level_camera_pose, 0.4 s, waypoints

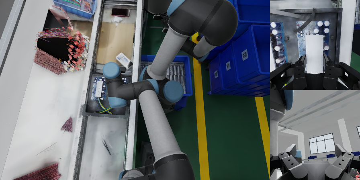R 117 550 482, -82 -48 -33, -43 12 90, 85. L -104 829 237, -1 100 0, 100 1 -9, 36. Camera 1648, 0 97 26, 100 0 0
R529638371418452467457512590085 L474707309499600500600501491036

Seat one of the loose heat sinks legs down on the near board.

R529637371418452468458512590085 L474710309499600500600500491020
